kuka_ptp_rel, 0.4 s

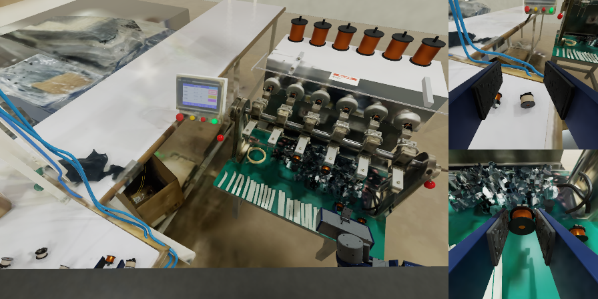R joints -77 56 19 -94 -37 79 110, 471 -420 88, 77 -39 -50, -45 -89 -1, 29. L joints -9 -104 105 -127 32 -22 -7, 255 314 218, 93 -13 -34, -13 -99 0, 47. Torso joints 646. Base. Camera 119 -2 849, 65 1 -76, 0 -100 -2

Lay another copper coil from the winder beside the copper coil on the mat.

R: PTP_REL {A1 -2.72, A2 -0.29, A3 1.49, A4 10.88, A5 -3.59, A6 -8.83, A7 7.70}
R: GRIP(17.9)
L: GRIP(47.2)
SET_base({forward 0.0, left 0.0, turn_left -0.05})
